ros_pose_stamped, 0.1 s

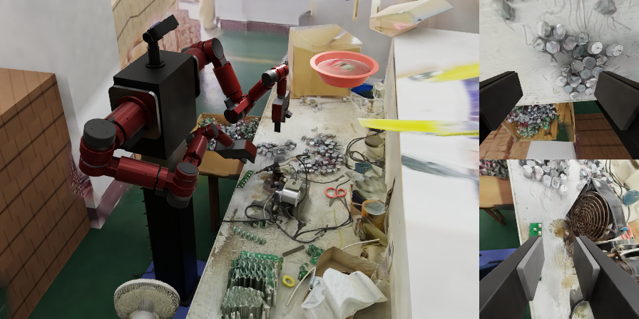R 329 123 124, 33 56 -76, 94 -11 33, 30. L 373 443 127, 0 3 -100, 2 -100 -3, 78. Camera 877 -1470 1276, -29 77 -56, 94 35 0
right_pose: {position: {x: 0.3289, y: 0.1226, z: 0.1237}, orientation: {x: -0.664, y: -0.663, z: -0.334, w: 0.086}}
right_gripper: {position: 0.0297}
left_pose: {position: {x: 0.3728, y: 0.4425, z: 0.1274}, orientation: {x: -1.000, y: -0.009, z: 0.001, w: 0.015}}
left_gripper: {position: 0.0777}

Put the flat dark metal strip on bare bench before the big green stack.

right_pose: {position: {x: 0.3754, y: 0.0607, z: 0.1222}, orientation: {x: -0.726, y: -0.604, z: -0.317, w: 0.089}}
right_gripper: {position: 0.0281}
